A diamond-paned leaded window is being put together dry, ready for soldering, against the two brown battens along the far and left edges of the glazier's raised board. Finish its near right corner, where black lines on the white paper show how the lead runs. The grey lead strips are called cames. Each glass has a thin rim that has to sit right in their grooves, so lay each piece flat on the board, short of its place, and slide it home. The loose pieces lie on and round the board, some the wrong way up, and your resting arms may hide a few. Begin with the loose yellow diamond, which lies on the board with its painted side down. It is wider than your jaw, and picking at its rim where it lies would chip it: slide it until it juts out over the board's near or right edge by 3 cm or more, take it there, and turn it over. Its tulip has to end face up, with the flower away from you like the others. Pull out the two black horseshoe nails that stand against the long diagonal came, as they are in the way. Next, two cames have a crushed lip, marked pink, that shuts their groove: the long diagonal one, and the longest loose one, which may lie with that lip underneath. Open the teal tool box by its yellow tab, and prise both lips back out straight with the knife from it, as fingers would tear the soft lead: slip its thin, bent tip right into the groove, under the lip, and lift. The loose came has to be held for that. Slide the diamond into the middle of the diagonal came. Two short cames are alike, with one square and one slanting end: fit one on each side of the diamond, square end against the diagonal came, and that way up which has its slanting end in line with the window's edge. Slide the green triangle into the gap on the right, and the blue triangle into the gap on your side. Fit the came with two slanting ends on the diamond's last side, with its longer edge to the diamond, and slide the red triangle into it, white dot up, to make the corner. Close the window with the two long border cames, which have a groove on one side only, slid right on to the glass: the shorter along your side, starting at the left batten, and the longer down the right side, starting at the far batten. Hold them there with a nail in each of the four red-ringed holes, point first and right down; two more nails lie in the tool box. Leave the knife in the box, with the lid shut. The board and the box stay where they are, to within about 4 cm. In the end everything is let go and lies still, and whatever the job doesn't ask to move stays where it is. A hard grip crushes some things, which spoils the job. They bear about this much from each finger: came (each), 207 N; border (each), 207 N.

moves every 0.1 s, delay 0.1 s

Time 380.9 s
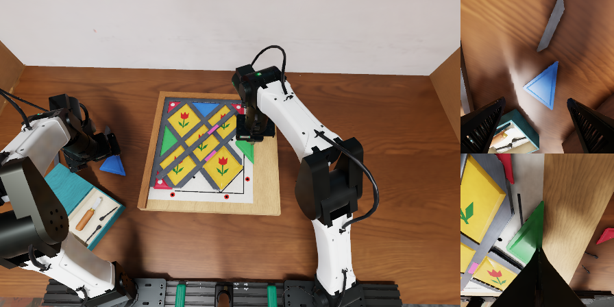C565 R519664335499600499600501498000 L408675328494599514589499546090

R490500501502502501500
R487500501503501502500
R485500501503501502500
R485501500503501502500
R486501500502501503500
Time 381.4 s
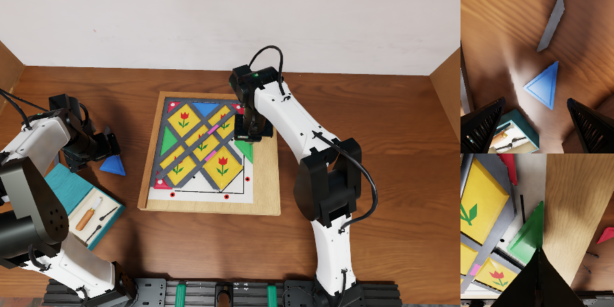C565 R518664335500600500600500497000 L408675328494599514589499546090

R486501500502501503500
R486501500501501504500
R487501500501501504500
R487501500501501504500
R490501499500501503500
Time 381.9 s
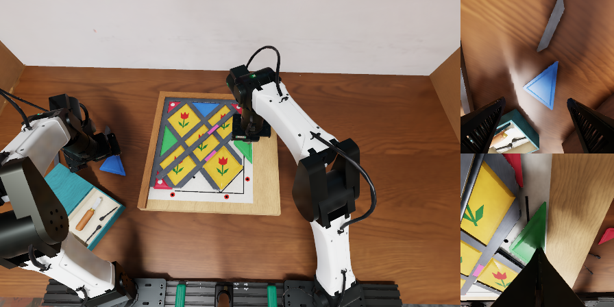C565 R516664336499600502600501498000 L408675328494599514589499546090

R499501499
R503501501
R504501501
R504501501
R504501501
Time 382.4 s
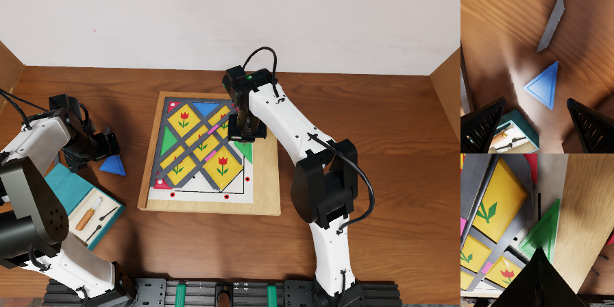C565 R513664335497600502600503497000 L408675328494599514589499546090

R503501501
R502501500
R502501500
R502501500
R502501500
R502501500
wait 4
R502501500
hold
hold
hold
R501498500
R500495500
R500495501
R499495502
R499479502505500502500
R499462502509500504500
R499462501508500504500
R500464501508500503500
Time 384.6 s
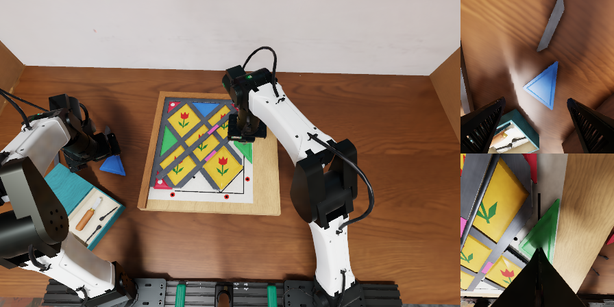C565 R513663335497600502600503497000 L408675328494599514589499546090

R508473500505500502500
R514481499502499501500
R518484498500499500500
R517485496
R512486496500498501500
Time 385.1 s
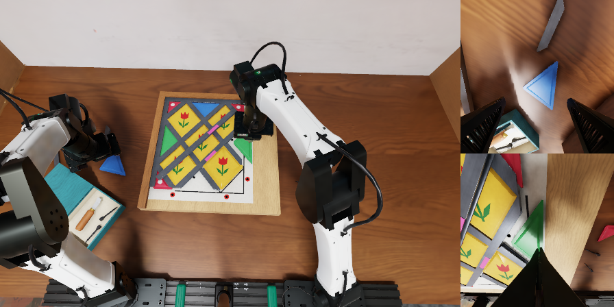C565 R518661335497600502600503496000 L408675328494599514589499546090

R509485496
R507484497501498501500
R507485496
R507486496501498501500
R507487496
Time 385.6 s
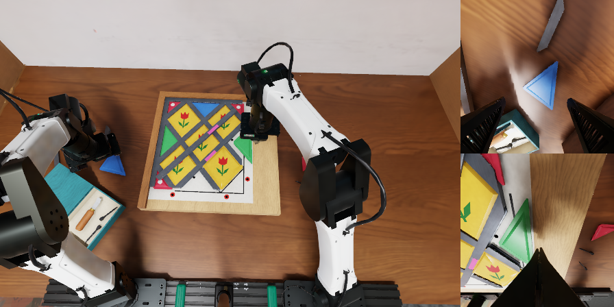C565 R522662335499600499600501496000 L408675328494599514589499546090

R505485497
R502484497
R500482498503498501500
R499482498503499501500
R499482499503499502500
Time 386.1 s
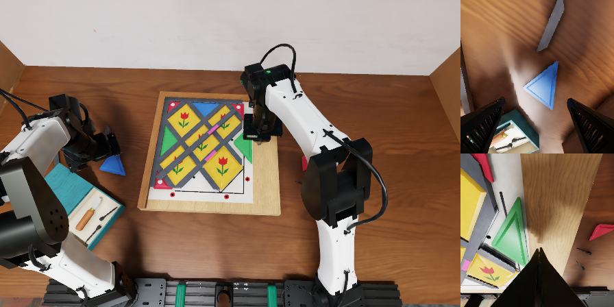C565 R524663334499600497600501497000 L408675328494599514589499546090

R498482500504499502500
R498483501504499502500
R498485501503499502500
R498492500
R498497501
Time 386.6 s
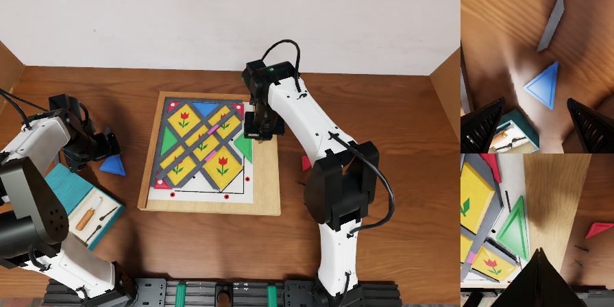C565 R524659334499600499600501498000 L408675328494599514589499546090

R498499501
R498498501
R498499501
R498500501
hold
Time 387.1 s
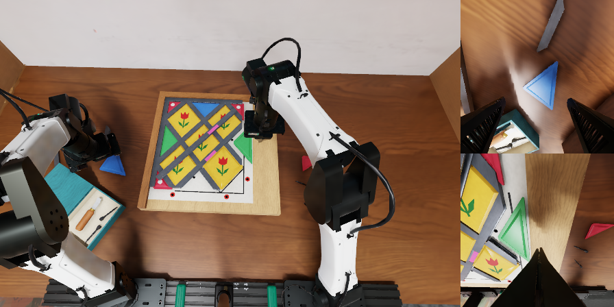C565 R524658334498600500600502498000 L408675328494599514589499546090

hold
R499506500
R498510500498500499500
R498513498496500499500
R498513498496500499500
R497516499496500499500
R497519498495500498500
R497522498494500498500
R497525498494500498500
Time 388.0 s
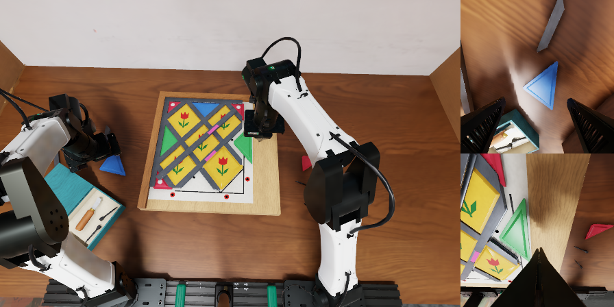C565 R524658335498600500600502498000 L408675328494599514589499546091

R497523498494500498500
R498520497495500498500
R498518497495501498500
R499517497496501498500
R498516497496500498500
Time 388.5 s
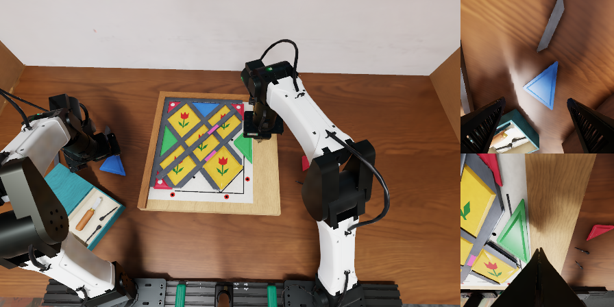C565 R524660335499600499600501498000 L408675328494599514589499546091

R499516497495500498500
R499515497496500498500
R498509499
R498502499
R499500498
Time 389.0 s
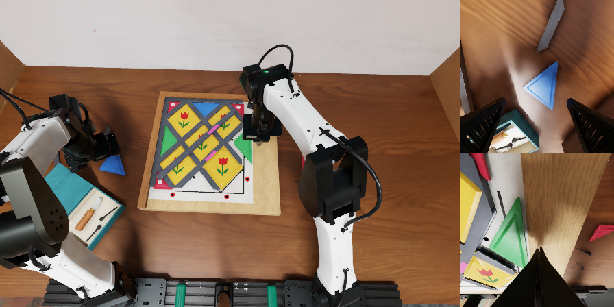C565 R524664335500600495600500498000 L408675328494599514589499546091

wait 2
R496500500501500501500
R491500501
R487500501503500501500
R485500503504500502500
R490500504503501502500
